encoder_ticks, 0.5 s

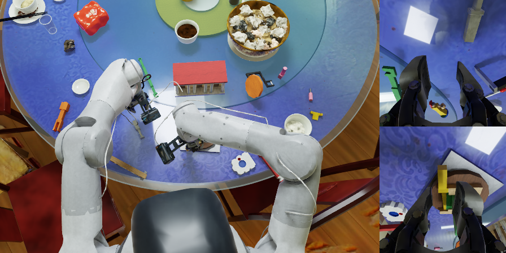R joints -149 83 144 -90 4 -46 53, 393 -6 87, 3 4 -100, 87 49 4, 29. L joints 160 87 -108 -50 83 -36 56, 550 195 55, -3 -2 -100, -55 83 0, 37. Camera 58 -22 1139, 36 1 -93, 1 -100 -1
351,2990,3686,1020,2092,1522,2650,29,3871,3041,824,1480,2992,1635,2688,37

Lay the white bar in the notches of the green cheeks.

379,2975,3693,937,2111,1577,2655,30,3830,3010,824,1384,2996,1670,2716,37
